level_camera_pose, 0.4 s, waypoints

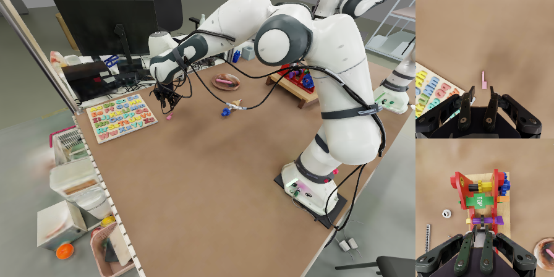R 644 450 1082, 6 100 -4, -86 3 -51, 25. L -170 597 716, 0 100 2, 92 0 -39, 44. Camera 669, 5 76 65, 100 -7 0
R661612521506600496414503449025 L458649429500600502592500461044

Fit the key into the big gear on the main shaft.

R661612520506600496414503449025 L456651426500600500591500459044
